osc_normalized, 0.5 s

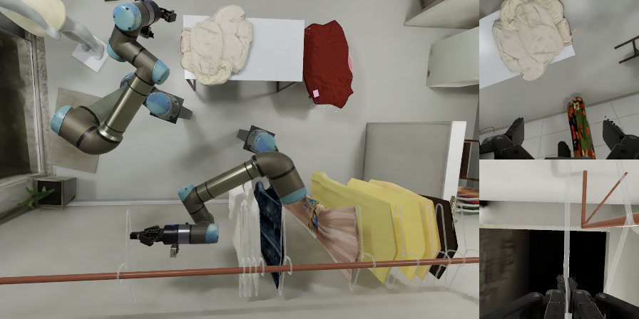R -504 138 970, -35 94 -1, -1 0 100, 6. L 374 355 785, 51 -2 -86, 3 100 -1, 88. Camera 4 -11 1910, -10 -14 -99, 35 -93 9

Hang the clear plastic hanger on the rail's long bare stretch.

[0.006, 0.005, -0.033, 0.000, 0.000, 0.000, 1.00, 0.000, 0.000, 0.000, 0.000, 0.000, 0.000, -1.00]
